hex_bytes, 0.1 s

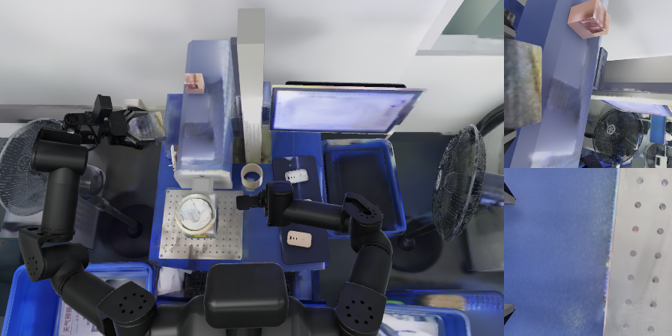R 52 1330 323, -5 100 -1, -8 0 100, 91. L -309 926 477, 83 50 26, 30 0 -95, 86. Camera 1340, -1 94 35, 100 1 0

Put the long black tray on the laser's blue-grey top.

80080080080080080026C6BD85E7FB8718057D691D
